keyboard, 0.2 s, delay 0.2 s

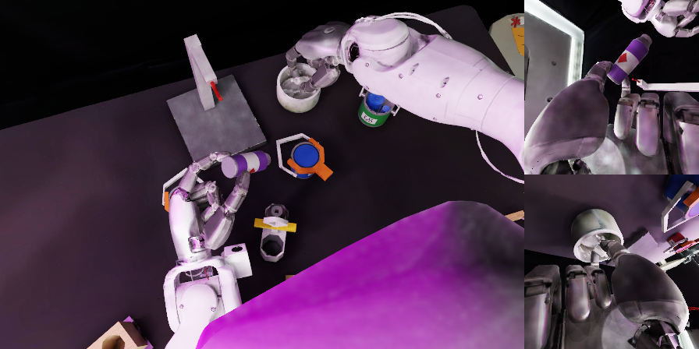R 76 746 460, -24 97 -9, 38 0 -92, 13, tips -38 -85 192, -36 -110 196, -24 -81 96, -2 -80 90, 17 -88 80. L -39 592 217, 69 -33 65, -62 20 76, 30, tips -43 77 187, -42 122 193, -24 86 93, -4 87 86, 15 92 76. Camera 795, 0 94 33, 100 0 0

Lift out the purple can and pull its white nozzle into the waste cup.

R> z10 L> x12
